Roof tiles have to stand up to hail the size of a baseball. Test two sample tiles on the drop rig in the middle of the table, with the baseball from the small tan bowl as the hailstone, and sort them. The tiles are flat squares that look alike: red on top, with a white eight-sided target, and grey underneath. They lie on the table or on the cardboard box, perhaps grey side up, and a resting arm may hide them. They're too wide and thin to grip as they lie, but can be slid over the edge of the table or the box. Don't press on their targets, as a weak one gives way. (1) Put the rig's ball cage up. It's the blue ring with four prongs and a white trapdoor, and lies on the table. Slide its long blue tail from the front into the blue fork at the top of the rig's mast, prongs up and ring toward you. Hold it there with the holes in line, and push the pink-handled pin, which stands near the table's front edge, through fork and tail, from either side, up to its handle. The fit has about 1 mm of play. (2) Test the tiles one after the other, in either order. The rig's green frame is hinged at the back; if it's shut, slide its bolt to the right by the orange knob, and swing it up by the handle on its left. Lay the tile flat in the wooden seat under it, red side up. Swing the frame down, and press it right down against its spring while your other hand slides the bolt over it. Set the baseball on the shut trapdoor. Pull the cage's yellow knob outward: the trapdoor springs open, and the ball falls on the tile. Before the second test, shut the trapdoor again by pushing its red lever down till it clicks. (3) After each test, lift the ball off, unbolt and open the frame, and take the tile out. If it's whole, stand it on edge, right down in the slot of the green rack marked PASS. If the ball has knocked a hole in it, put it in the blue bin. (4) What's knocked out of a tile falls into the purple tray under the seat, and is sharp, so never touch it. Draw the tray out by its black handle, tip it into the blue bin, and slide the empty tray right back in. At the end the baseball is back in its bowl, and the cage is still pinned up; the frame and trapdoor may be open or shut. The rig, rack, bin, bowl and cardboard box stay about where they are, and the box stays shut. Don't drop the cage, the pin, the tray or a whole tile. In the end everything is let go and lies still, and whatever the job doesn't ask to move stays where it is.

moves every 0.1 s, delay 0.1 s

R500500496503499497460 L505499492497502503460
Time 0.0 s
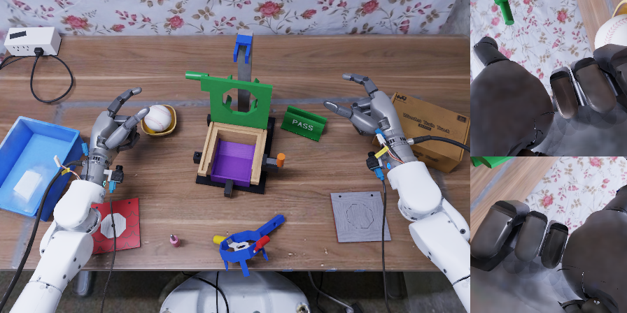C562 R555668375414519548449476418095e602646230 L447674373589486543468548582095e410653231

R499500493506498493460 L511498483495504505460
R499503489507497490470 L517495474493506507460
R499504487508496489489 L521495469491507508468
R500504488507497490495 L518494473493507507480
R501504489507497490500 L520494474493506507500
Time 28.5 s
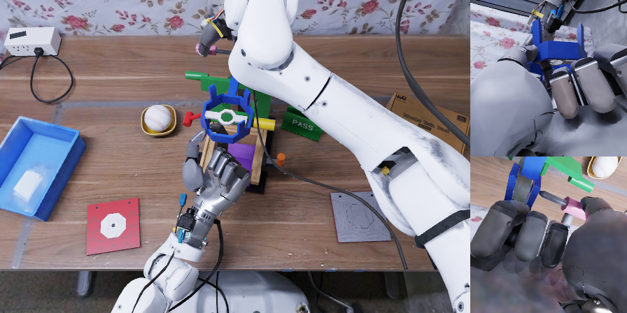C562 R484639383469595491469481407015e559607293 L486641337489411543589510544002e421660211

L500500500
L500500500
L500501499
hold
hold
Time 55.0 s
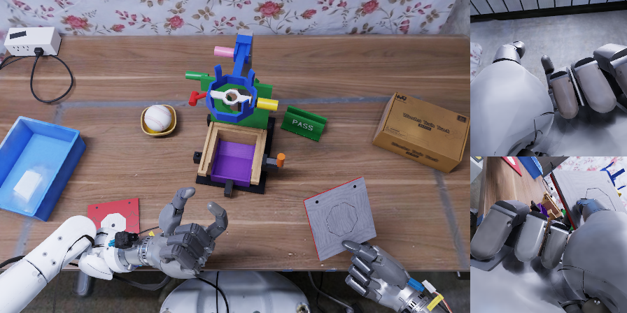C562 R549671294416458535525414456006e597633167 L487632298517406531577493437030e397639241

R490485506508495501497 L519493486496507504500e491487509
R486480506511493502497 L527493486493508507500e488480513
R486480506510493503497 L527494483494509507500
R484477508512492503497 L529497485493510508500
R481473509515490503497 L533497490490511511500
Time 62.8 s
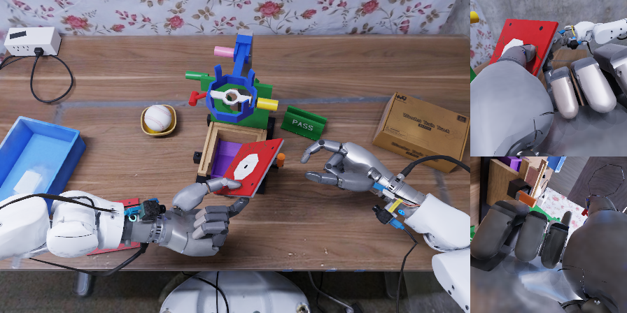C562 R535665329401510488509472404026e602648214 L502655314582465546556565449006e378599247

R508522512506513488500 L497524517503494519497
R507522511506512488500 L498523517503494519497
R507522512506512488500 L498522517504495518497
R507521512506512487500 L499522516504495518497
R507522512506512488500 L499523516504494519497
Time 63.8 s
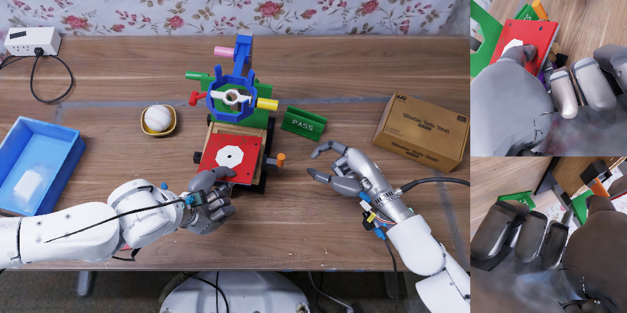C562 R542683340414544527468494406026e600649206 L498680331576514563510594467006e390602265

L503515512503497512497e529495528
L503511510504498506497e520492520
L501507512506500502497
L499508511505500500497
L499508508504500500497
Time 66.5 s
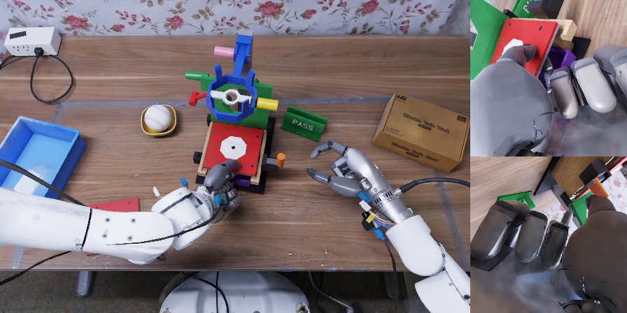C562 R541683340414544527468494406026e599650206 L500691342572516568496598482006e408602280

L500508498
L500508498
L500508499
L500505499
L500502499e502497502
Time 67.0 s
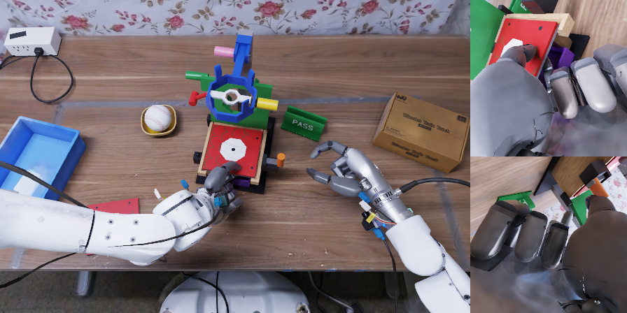C562 R541683340414544527468494406026e599650206 L500694342572516568496598482005e408603280

L500500500
hold
hold
hold
R485500503500500500482 L500499500500500500514
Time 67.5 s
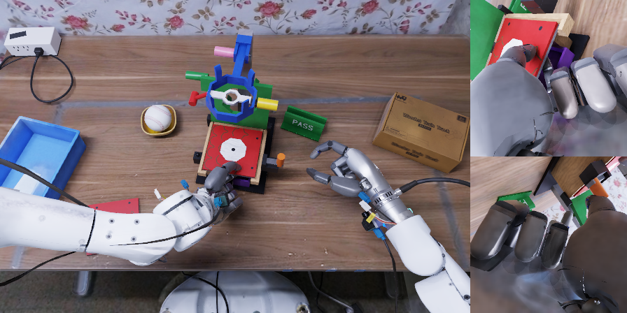C562 R541683340414544527468494406026e599650207 L500694342572516568496598482005e409602280

R470500505500500500482 L500499500500500500514
R469496504500499501494 L500498500500500500509
R475495504 L499499493
R480497505 L498500486
R485497503 L496501476495500501500
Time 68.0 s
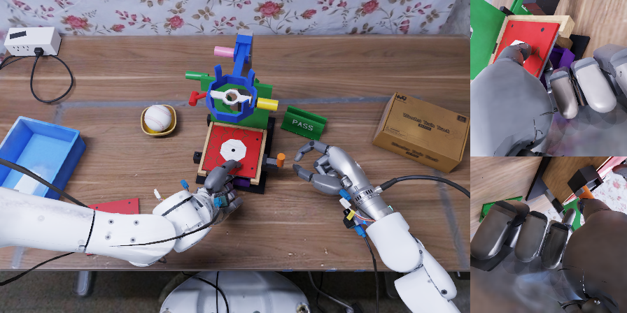C562 R531684341414544526467493406007e596652208 L500693341572515568496598482014e408602280

R493497502 L494500469491500502500
R499498502 L495493477493505505500
L496489486497511508500
L493486497503514511500e502461507
L491485502506515512500e506459508
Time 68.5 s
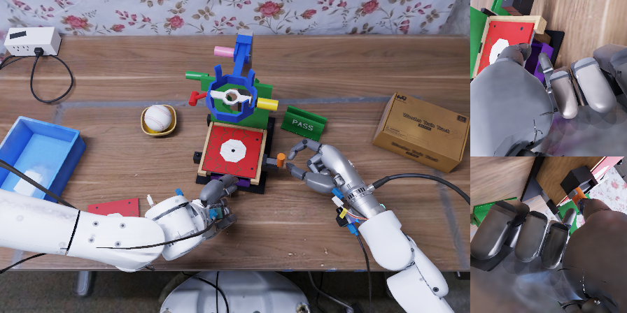C562 R528683342414544526468493406007e595653209 L498692331576527560486596475014e405594280

L490484503507516512500
L489484504506515512500
L488485506506515512500
L488484508507515512500e508460501
L486486512507515512500e511460501
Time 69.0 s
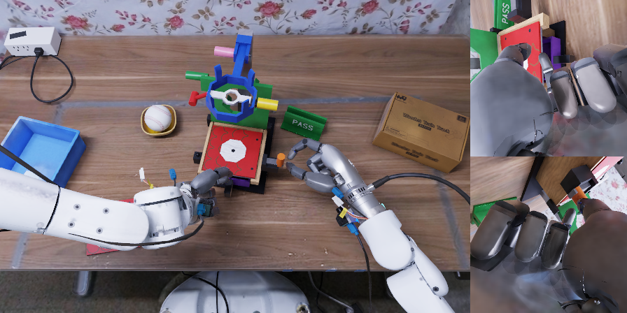C562 R528683342414544526468494406007e595653209 L494684333583537541462592493014e407577281

L485487515507515512500
L484489518508515512500
L485490518508515512500
L484491519507514512500
L484492520507514512500
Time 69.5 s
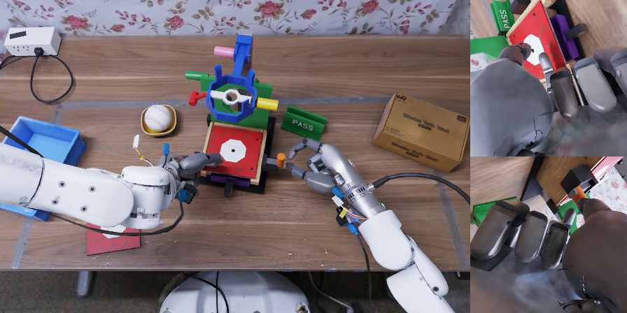C562 R528683342414544526468494406007e595653209 L488679340584550523446583517014e412563281

L485492521507514512500
L485493522507514512500
L485493523508514512500
L484494523508514512500
L484495522507514512500
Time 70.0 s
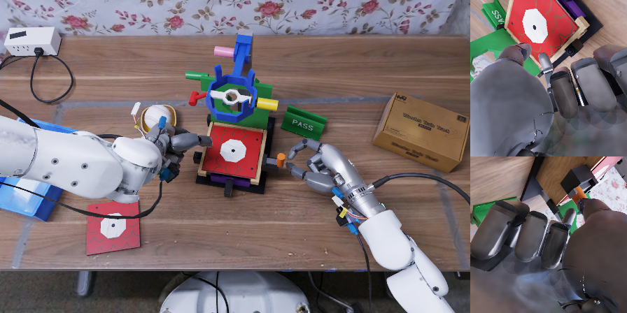C562 R528683342414544526468494406007e595653209 L482675350576564509439567542014e417555281

L484495523507514512500
L485494523508514512500e501499500
L485495523508514512500e498502500
L486495523507513511500
L488496522507513511500
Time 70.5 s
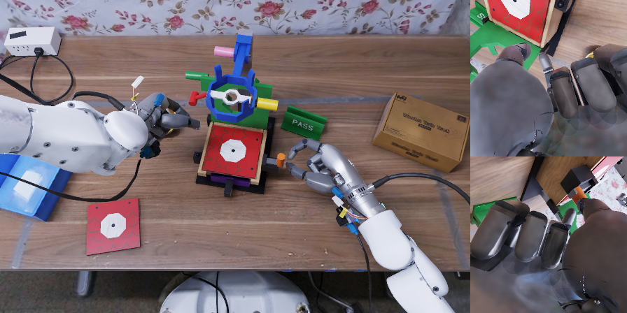C562 R528683342414544526468494406007e595653209 L476672360563578500441547566014e419553281

L487496522507514511500
L487496522507514511500e498505501
L486495522507514512500e495507501
L489496521507513511500
L492495520507513510500
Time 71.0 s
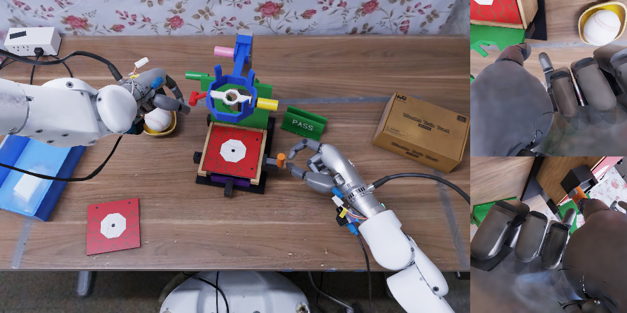C562 R528683342414544526468494406007e595653209 L470670371545589496454527585014e421553282

L492496519507514511500
L491497518507514512500e497508502
L493497517507514512500e494509502
L496496516507513510500
L500495515507514510500
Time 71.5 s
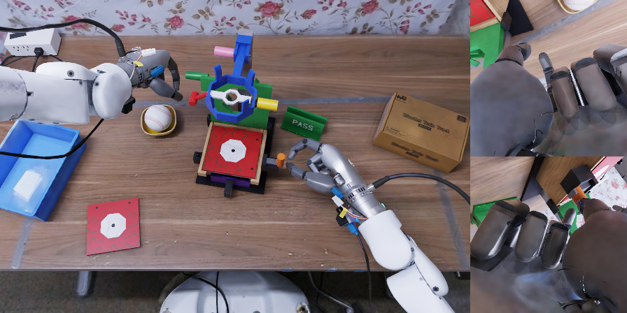C562 R528683342414544526468494406007e595653209 L467668379525597499474507596014e422556283

L500496513507514511500
L499498511507514511500e499506502
L502498508507514511500e496507501
L505497507507513510500
L521497500504509506500
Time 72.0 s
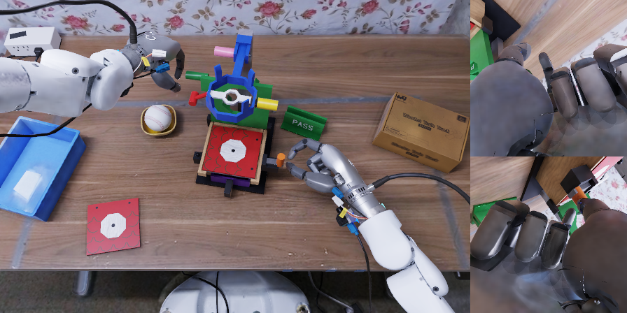C562 R528683342414544526468494406007e595653209 L467666385506600508499492600014e423557284

L532499495502504503500
L522499480508502499500e493495496
L509498467514502497500e477494491
L499502465510500497500
L499507464510501498500
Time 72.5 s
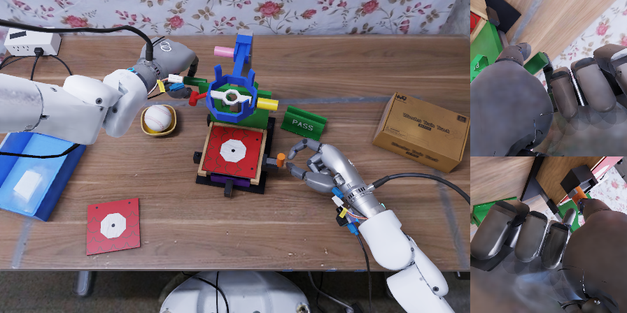C562 R528683342414544526468494406007e595653209 L474664379504597523505477597015e421556283

L497509463513501497500
L496512466511500497500e472524497
L497520467510500498500e469538498
L498523467513500496500
L499523469510500496500
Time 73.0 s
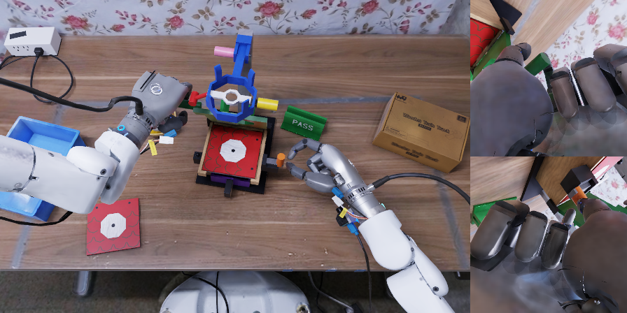C562 R528683342414544526468494406007e595653209 L471667365507589546505454589015e411566281

L499529471509500497500
L498530475513499496500
L498530477510499495500e470578469
L496536480509498496500
L496533488512498497500
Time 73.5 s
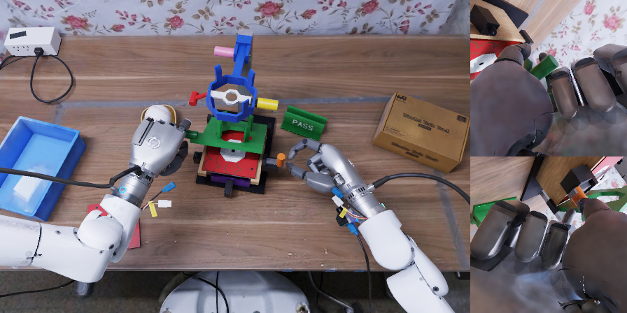C562 R528683342414544526468494406007e595653209 L471679354512576564504435576015e397599272

L494536487510498497500
L493534491507498497500
L495526497506498498500
L495521499505498498500
L497517499503499499500
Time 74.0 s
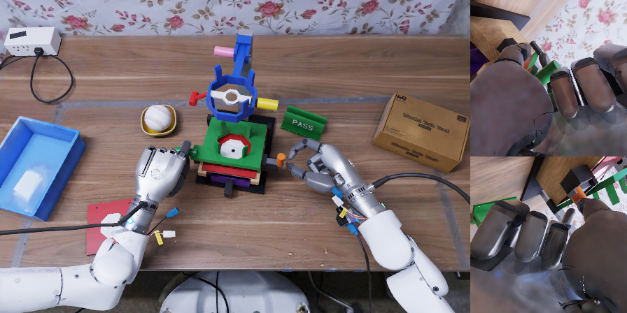C562 R528683342414544526468494406007e595653209 L470691350514564576501423564015e396626257

L497514499503499499500
L499506500e503516485
L498507499
L498509499
L498511499
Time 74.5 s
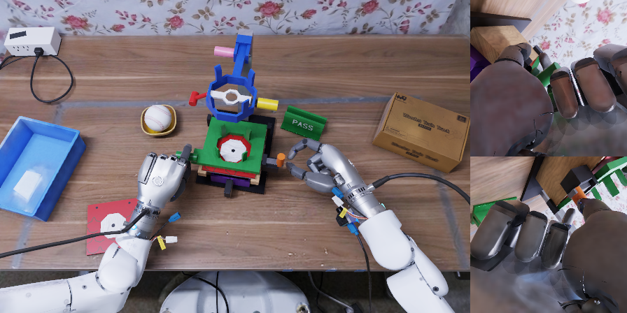C562 R528683342414544526468494406007e595653209 L470695351515560579499421561015e398635251

L498512498e502512487
L498512497e501513484
L498510497
L498508497
L498506497
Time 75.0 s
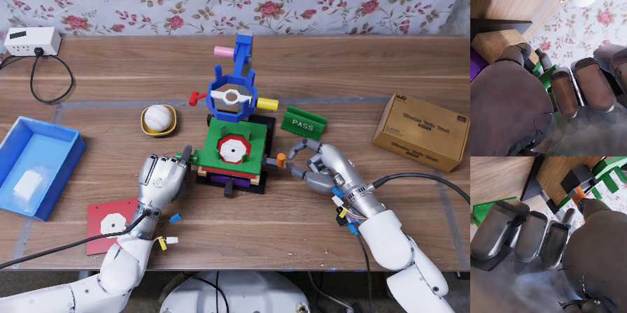C562 R528683342414544526468494406007e595653209 L470697351515560579499420560015e400638248

L498506497
L498506497
L498506497
L498506497
L498505497
R498500500 L498505497
R495500501 L498505497
R495500501 L498505497
R494499501 L498505497
R493499501 L498505497
R494499500 L498505497
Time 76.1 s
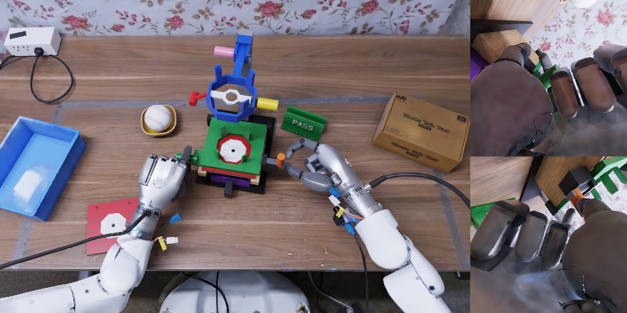C562 R526684343414544526468493406007e594654210 L470697351515560579499420561015e400638248

R494499501 L498505497
R493499501 L498505497
R495499501 L498505497
R495499501 L498505497
R493499501 L498505497
